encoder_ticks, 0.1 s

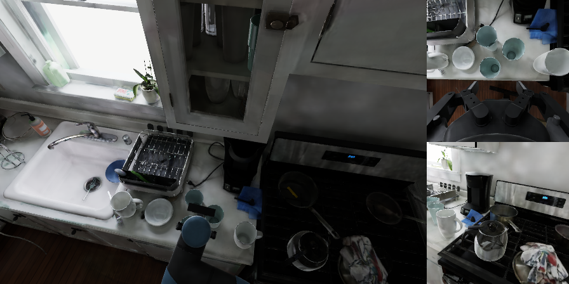R joints -190 -118 117 -101 -81 -8, 365 113 256, 24 12 -96, 0 -99 -13, 85. Camera 148 5 1131, 59 12 -80, 20 -98 0
-114,700,3382,895,1131,1957,85

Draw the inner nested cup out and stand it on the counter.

-119,698,3380,897,1136,1953,85
